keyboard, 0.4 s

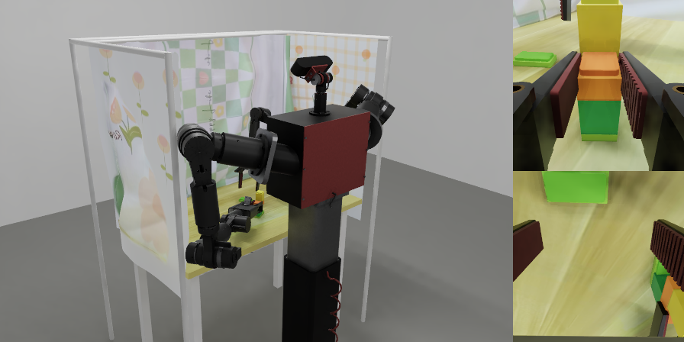R -38 819 1992, -10 97 -22, 92 1 -40, 81. L 3 829 1842, 34 20 92, 94 0 -34, 28. Camera 895, 0 34 94, 100 0 0

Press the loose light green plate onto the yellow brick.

R> a12 f35 w22 k1 z2 L> x8
